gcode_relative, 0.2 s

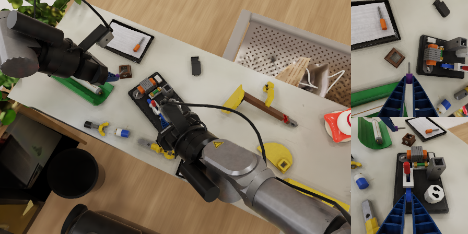R 413 -58 44, 38 63 -68, 86 -51 0, 10. L 471 123 69, 34 -42 -84, -37 -88 29, 11. Camera 228 -157 758, 27 10 -96, 35 -94 0

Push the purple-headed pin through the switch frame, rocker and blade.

T1 G91 G1 X0.0 Y0.0 Z0.0 A0.0 B0.0 C0.0 S0.0
T2 G91 G1 X-37.8 Y-37.5 Z-1.6 A-5.1 B1.6 C-3.1 S0.0
